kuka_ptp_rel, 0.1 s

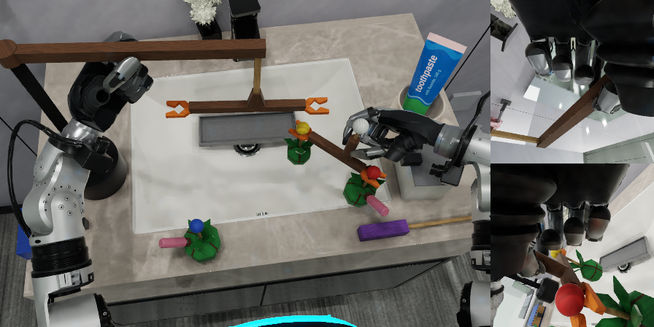R joints -38 -41 -6 27 9 -11 67, 335 -136 161, -26 87 -42, -96 -29 -1, 13, tips -7 -85 146, -10 -113 145, 6 -80 107, 19 -83 99, 33 -86 91. L joints -48 32 6 20 -61 21 -31, 393 125 315, -6 -72 69, 100 -9 -1, 17, tips -5 79 145, -8 111 144, 7 78 106, 19 80 98, 33 85 91. Camera 76 30 669, 44 -4 -90, -8 -100 0

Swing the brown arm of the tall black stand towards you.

R: GRIP(0.0)
L: PTP_REL {A1 0.08, A2 0.27, A3 0.02, A4 0.15, A5 -0.35, A6 0.46, A7 -0.91}
L: GRIP(15.8)
